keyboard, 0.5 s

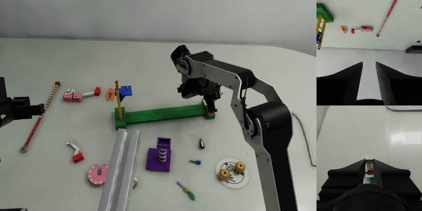R 200 594 592, 58 70 40, 13 41 -90, 14. L -331 448 410, -4 57 82, -100 1 -5, 24. Camera 708, 0 75 67, 100 0 0

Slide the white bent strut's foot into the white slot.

R> a2 f2 x14
